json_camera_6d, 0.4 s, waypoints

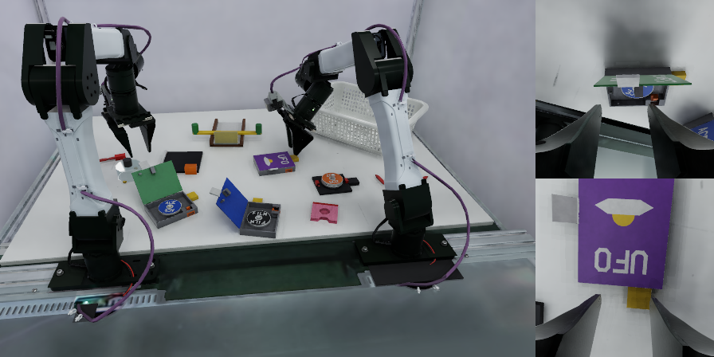R 70 -92 1119, -57 76 31, -25 -52 82, 45. L -315 -72 949, -6 79 61, 81 -32 49, 45. Camera 607, 0 -83 -56
{"right": {"position": [0.070, -0.092, 1.119], "rotation": [-0.781, -0.391, -0.487, -0.246, -0.524, 0.815], "gripper": 0.045}, "left": {"position": [-0.315, -0.072, 0.949], "rotation": [-0.585, -0.524, 0.619, 0.809, -0.322, 0.492], "gripper": 0.045}}

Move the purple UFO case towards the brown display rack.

{"right": {"position": [0.075, -0.095, 1.135], "rotation": [-0.784, -0.369, -0.499, -0.246, -0.553, 0.796], "gripper": 0.046}, "left": {"position": [-0.315, -0.072, 0.950], "rotation": [-0.588, -0.531, 0.611, 0.807, -0.328, 0.491], "gripper": 0.046}}
